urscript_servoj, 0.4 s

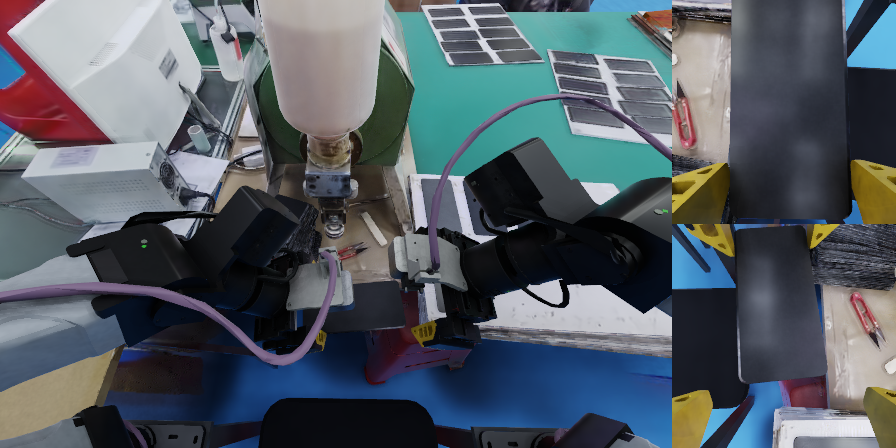R joints 32 73 61 -57 -28 -54, 194 -100 179, 3 56 -83, 100 0 3, 90. L joints -46 78 55 -38 20 34, 184 38 139, 6 -56 -83, -100 -9 -1, 71. Camera 58 5 561, 54 2 -84, 2 -100 -1
servoj([0.5528, 1.2823, 1.0709, -0.9933, -0.4845, -0.9356]) # right
rq_move(11) # right
servoj([-0.8077, 1.3652, 0.9569, -0.6676, 0.3450, 0.5872]) # left
rq_move(64) # left

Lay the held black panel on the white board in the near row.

servoj([0.5665, 1.2985, 1.0938, -1.0243, -0.5205, -0.9408]) # right
rq_move(8) # right
servoj([-0.8119, 1.3719, 0.9883, -0.6597, 0.3965, 0.6077]) # left
rq_move(81) # left
